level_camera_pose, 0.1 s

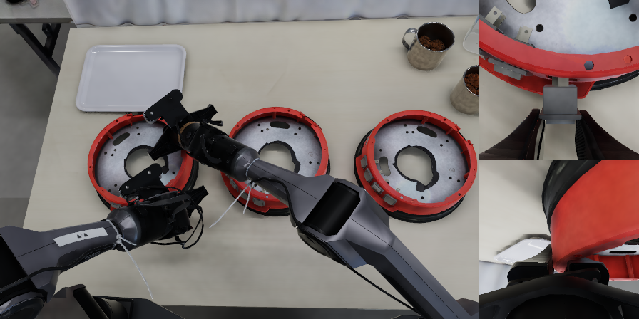R -198 793 414, -46 71 53, -76 0 -65, 11. L -196 792 219, -24 93 27, 82 5 57, 24. Camera 853, -6 92 39, 100 7 0
R451698354454571553424500435011 L451698305476593527582505557024

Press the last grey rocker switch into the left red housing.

R451701353455572552424500435000 L451698305478594527582503558017
